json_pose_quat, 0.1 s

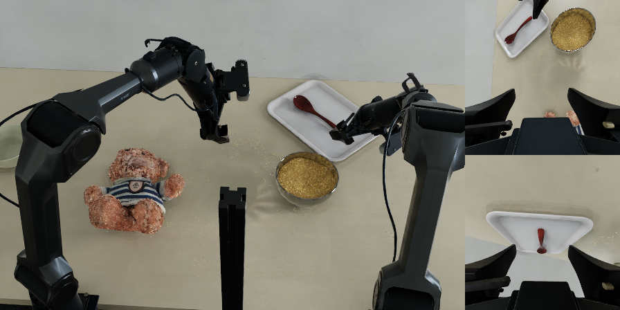R 502 -268 59, 49 42 -77, -68 73 -4, 98. L 373 31 193, 31 -27 -91, -95 -11 -29, 99. Camera -410 -42 952, 66 4 -75, 6 -100 0
{"right": {"position": [0.502, -0.268, 0.059], "rotation": [0.324, -0.352, 0.871, 0.109], "gripper": 0.098}, "left": {"position": [0.373, 0.031, 0.193], "rotation": [0.005, -0.716, 0.666, -0.209], "gripper": 0.099}}

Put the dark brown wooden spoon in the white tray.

{"right": {"position": [0.506, -0.263, 0.082], "rotation": [0.342, -0.349, 0.866, 0.105], "gripper": 0.099}, "left": {"rotation": [0.004, -0.716, 0.666, -0.209], "gripper": 0.100}}
